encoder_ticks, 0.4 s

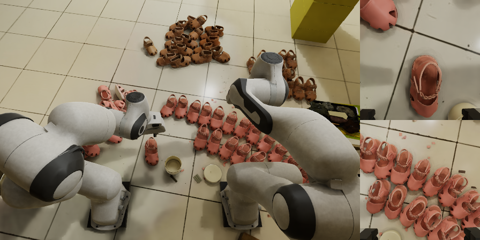R joints 1 -39 -1 -159 -1 120 44, 323 -312 322, -1 -1 -100, 3 -100 1, 78. L joints -17 -19 -19 -170 -19 146 19, 248 147 160, -12 -2 -99, 15 -99 0, 78. Camera -182 -6 1109, 48 -1 -88, 0 -100 1
2054,1601,2042,234,2036,3409,2549,78,1860,1837,1832,110,1830,3710,2262,78

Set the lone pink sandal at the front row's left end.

2054,1601,2042,234,2036,3409,2549,78,1851,1912,1816,121,1812,3768,2240,78
